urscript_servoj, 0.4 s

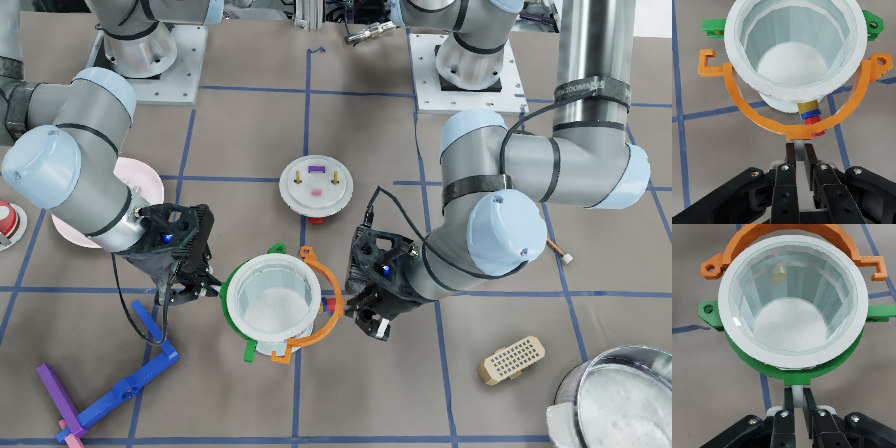R joints 89 -69 106 -132 -65 -81, 588 -137 108, 7 42 -90, 98 -17 0, 12. L joints -94 -120 -89 -63 66 96, 625 82 119, -6 -41 -91, -99 16 -1, 11. Camera 876 14 801, -50 5 -86, 1 100 5
servoj([1.5534, -1.1994, 1.8526, -2.3119, -1.1390, -1.4110]) # right
rq_move(221) # right
servoj([-1.6489, -2.0914, -1.5595, -1.0931, 1.1448, 1.6756]) # left
rq_move(222) # left

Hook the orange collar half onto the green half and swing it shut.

servoj([1.5659, -1.1934, 1.8451, -2.3160, -1.1409, -1.3983]) # right
rq_move(254) # right
rq_move(255) # left
